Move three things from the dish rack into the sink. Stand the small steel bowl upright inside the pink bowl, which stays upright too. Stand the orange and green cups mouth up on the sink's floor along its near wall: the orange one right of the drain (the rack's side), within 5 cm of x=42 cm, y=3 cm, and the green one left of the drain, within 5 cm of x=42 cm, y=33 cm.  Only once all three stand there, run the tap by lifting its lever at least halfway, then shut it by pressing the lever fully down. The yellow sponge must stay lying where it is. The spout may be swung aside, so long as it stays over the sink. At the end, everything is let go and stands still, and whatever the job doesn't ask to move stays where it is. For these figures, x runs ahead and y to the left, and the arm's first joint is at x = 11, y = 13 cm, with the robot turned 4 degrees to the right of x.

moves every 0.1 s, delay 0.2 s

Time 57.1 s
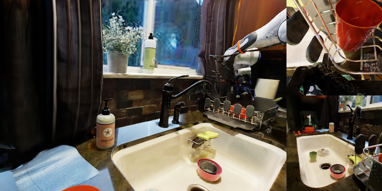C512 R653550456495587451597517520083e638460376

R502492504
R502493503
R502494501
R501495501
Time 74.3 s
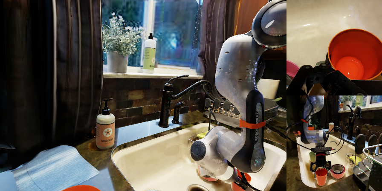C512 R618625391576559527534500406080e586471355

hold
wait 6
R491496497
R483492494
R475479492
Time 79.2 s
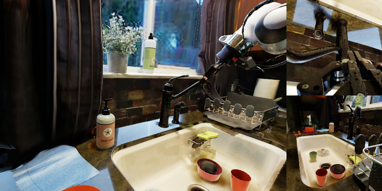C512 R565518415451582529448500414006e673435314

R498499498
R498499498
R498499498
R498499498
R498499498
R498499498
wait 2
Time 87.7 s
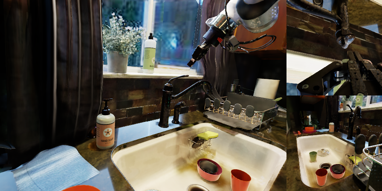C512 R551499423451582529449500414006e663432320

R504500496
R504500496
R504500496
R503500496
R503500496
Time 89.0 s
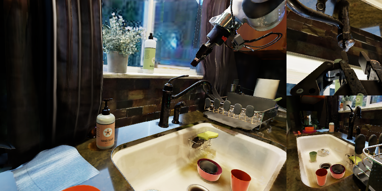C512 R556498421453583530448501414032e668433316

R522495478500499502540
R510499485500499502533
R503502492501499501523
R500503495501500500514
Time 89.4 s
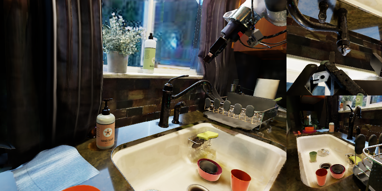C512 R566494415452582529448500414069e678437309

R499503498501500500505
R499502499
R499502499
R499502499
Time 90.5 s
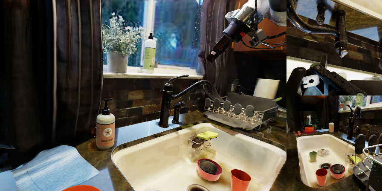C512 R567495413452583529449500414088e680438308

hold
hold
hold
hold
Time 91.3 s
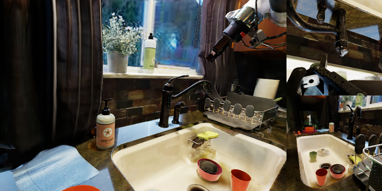C512 R567495413451582530449501414088e680438308

hold
hold
hold
hold
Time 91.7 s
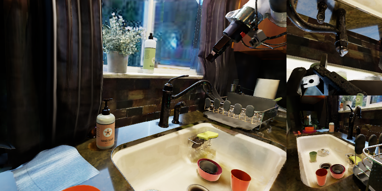C512 R567495413451582530449501414088e680438308

hold
hold
hold
hold
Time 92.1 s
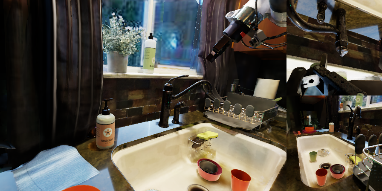C512 R567495413451582530449501414088e680438308

done
